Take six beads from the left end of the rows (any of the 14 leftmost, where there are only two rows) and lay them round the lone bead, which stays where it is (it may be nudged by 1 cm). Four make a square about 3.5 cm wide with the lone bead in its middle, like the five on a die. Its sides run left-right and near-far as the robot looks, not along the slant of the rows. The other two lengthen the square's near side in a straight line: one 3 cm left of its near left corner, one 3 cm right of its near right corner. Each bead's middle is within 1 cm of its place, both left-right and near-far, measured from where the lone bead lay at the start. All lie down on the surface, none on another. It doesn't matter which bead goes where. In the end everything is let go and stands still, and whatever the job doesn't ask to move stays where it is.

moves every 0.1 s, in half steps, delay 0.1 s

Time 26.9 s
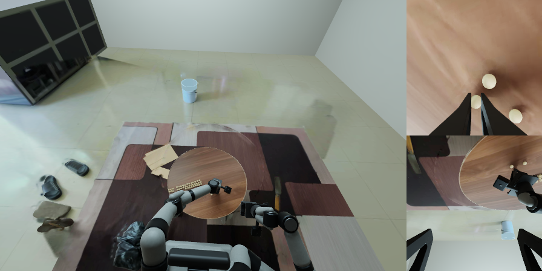C546 R571723338506582557400502508089e604718249 L535802397509599514464517408009e471717334

L500500500500500500519
L500500500500500500513
hold
hold
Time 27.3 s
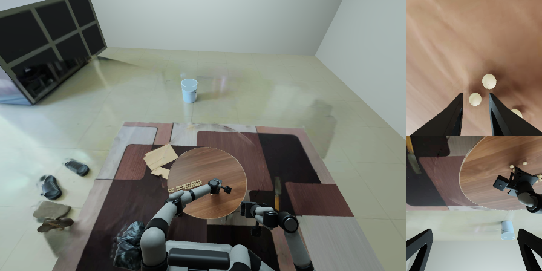C546 R571723338506582557400502508089e604718249 L535802397510599514464517408026e471716335

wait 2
L500494498
L500486498
L492466498498498500500
L482448501498494502500
L452458503496488502500
L432476500494486502500
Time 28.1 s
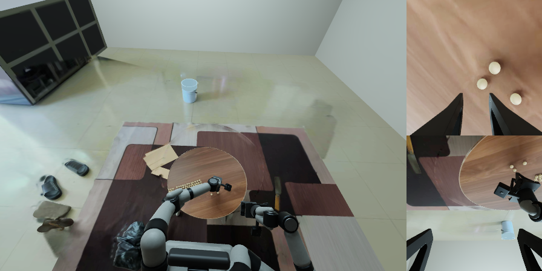C546 R571723338506582557400502508089e604718249 L534794399510598516467518407026e467714336

L420490501492484504500
L418498501490480505500
L424498499490478503500
L424500497490478503500
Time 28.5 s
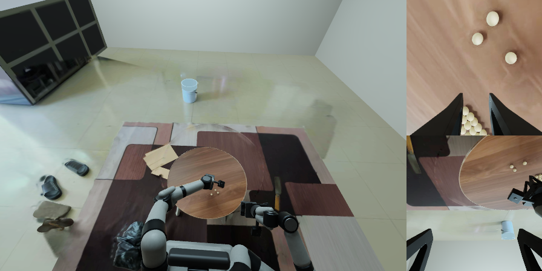C546 R571723338506582557400502508089e604718249 L520792400507599513478515404026e458711336

L446498499494484500500
L446498501494482500500
L440498500492478500500
L428500500490474501500
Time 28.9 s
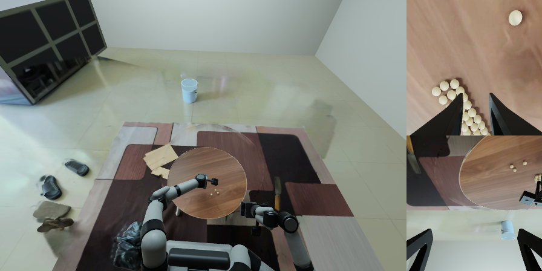C546 R571723338506582557400502508089e604718249 L508792401505599511490511401026e452710335

L446502499492482500500
L450500497492484500500
L445500493490480499500
L430500498490474501500
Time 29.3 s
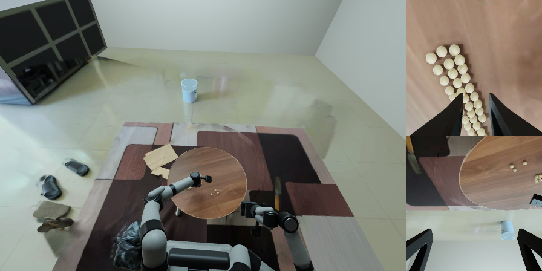C546 R571723338506582557400502508089e604718249 L497792402503600508503508400026e447710335

L444502497492482502500
L451502493492486500500
L442502495492482498500
L422500501492476500500
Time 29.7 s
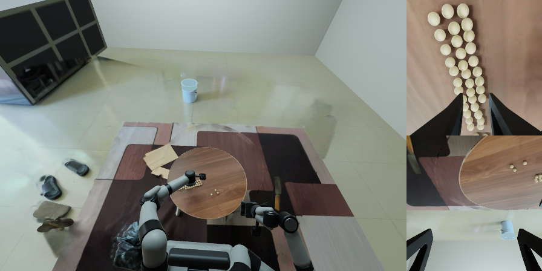C546 R571723338506582557400502508089e604718249 L486792403501600505515505401026e443709334

L422506497492478500500
L440508494492484498500
L449510493492488498500
L470506494492492498500
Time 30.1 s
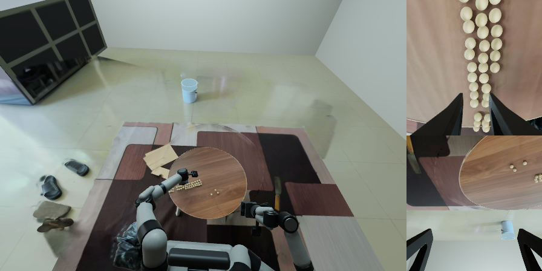C546 R571723338506582557400502508089e604718249 L473792405500600503527503404026e438708332

L480510493494494498500
L482512493496496498500
L482514493
L480512493496496498500
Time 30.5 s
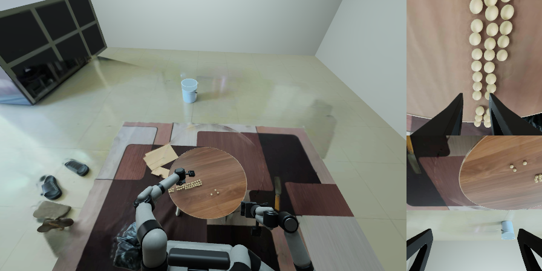C546 R571723338506582557400502508089e604718249 L468793405500600501530501405026e437708332

L486512495
L496512496
L502514494
L502514496
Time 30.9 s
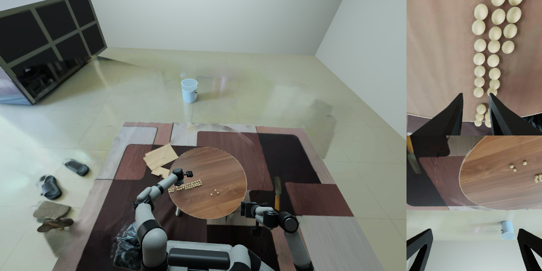C546 R571723338506582557400502508089e604718249 L465796404500600500532500405026e437709331

L504514498
L504510498
L500506498
hold
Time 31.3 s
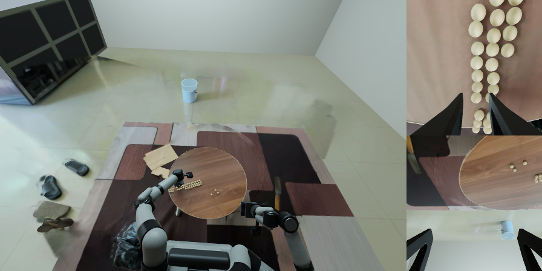C546 R571723338506582557400502508089e604718249 L466798404501600499532499405026e437710331

hold
hold
L500504500500500500490
L500508498500500500490
L500514498500500500494
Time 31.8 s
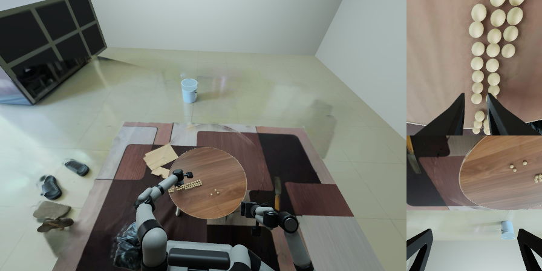C546 R571723338506582557400502508089e604718249 L466798404501600499532499405020e437711331

L500516498
L502514498
L502512500
L502512500
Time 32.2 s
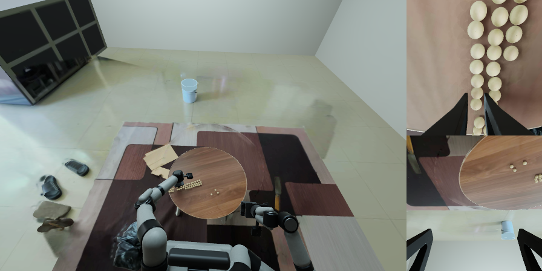C546 R571723338506582557400502508089e604718249 L466801404501600499532499405016e438712331

L500512500
L502510498
L502504500
L502502500
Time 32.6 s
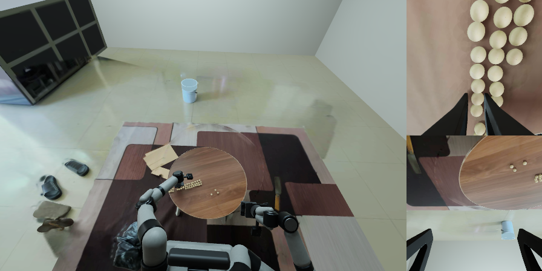C546 R571723338506582557400502508089e604718249 L466803404501600499532499405016e439713331

hold
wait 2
L500500500500500500490
L500500500500500500490
hold
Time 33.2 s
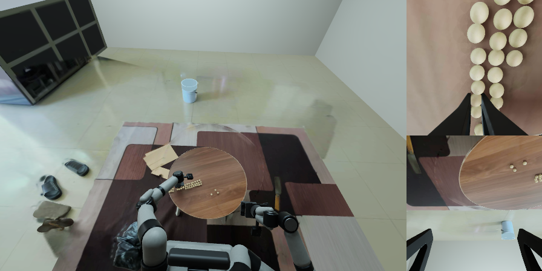C546 R571723338506582557400502508089e604718249 L466803404501600499532499405010e439713331

hold
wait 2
L500478500
L500456500
L500462498
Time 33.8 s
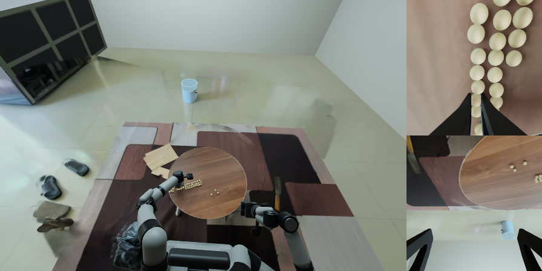C546 R571723338506582557400502508089e604718249 L466801404501600500532500405009e439713331

L498484496
L499504488
L501508486
L501506486
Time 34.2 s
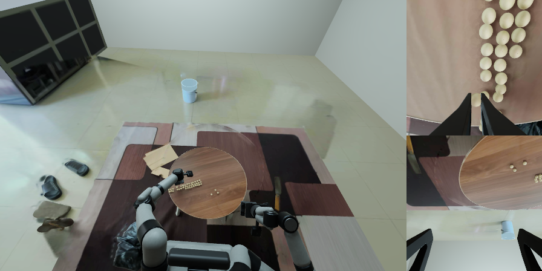C546 R571723338506582557400502508089e604718249 L466796406501600503532502405009e437710332

L501504486
L500502492
hold
L504500498
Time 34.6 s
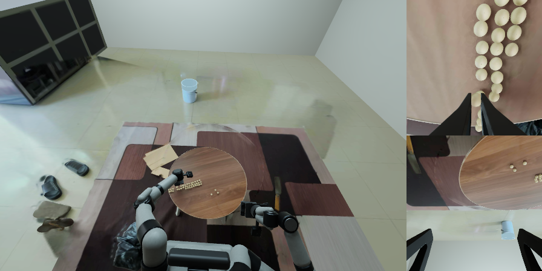C546 R571723338506582557400502508089e604718249 L466797405501600501532501405009e437710331

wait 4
L518484495
L534466492
L556468493504502498500
L566476494508500498500
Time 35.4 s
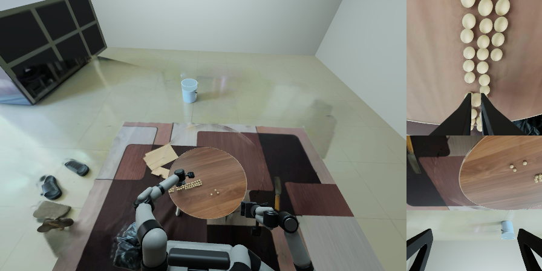C546 R571723338506582557400502508089e604718249 L470794402501600499533499405009e437709332

L570488490506502498500
L571498488506502498500
L571500488506500498500
L577502485506502496500
